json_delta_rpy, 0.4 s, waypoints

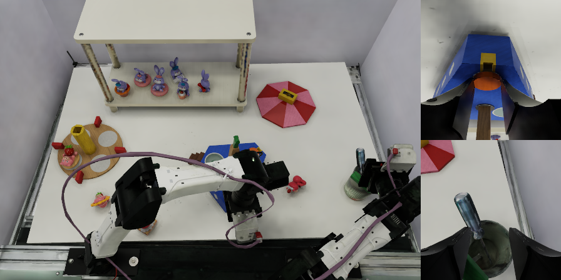R 226 -446 156, 95 -14 -28, -11 -99 13, 49. L 168 -67 74, 1 5 -100, -18 98 4, 35. Camera -178 -6 942, 53 1 -85, 1 -100 -1

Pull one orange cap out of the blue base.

{"right": {"position": {"x": -38.2, "y": 16.2, "z": 18.3}, "rotation": {"roll": 4.6, "pitch": 2.7, "yaw": -0.7}, "grip": 0.60}, "left": {"position": {"x": -4.7, "y": 4.8, "z": 19.5}, "rotation": {"roll": 1.7, "pitch": 1.1, "yaw": 0.5}, "grip": 0.29}}
